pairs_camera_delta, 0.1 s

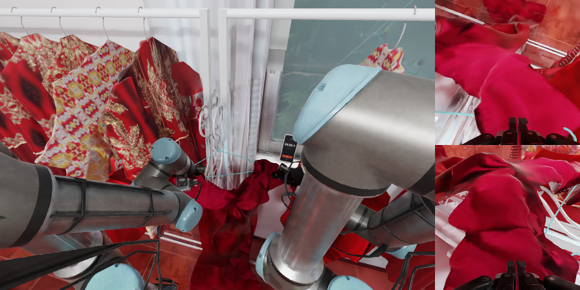R 234 123 848, -52 8 85, -67 -65 -35, 6. L -102 127 858, 14 37 92, -98 16 8, 6. Camera 1853, -4 -75 -65

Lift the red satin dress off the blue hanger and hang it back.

R: position x=-4 y=-7 z=-9 rotation rx=+0.3 ry=+0.8 rz=-5.3 grip=-6 | L: position x=+0 y=+6 z=-15 rotation rx=-0.2 ry=-1.4 rz=-2.1 grip=-6
